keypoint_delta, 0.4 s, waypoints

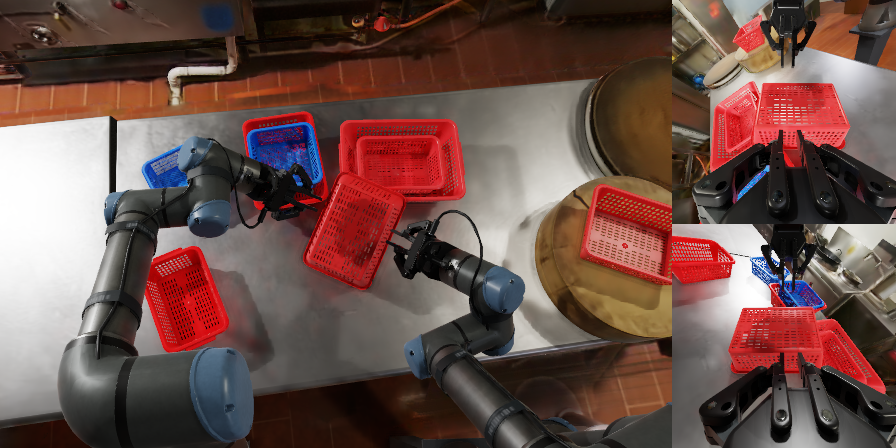R 177 1076 354, -54 65 54, 37 -38 84, 22. L -7 1076 437, 76 65 -5, -38 39 -84, 22. Camera 1255, 4 94 34, 100 -4 0

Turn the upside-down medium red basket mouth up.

R503503502502501502501500502 L501506502502498508498500500
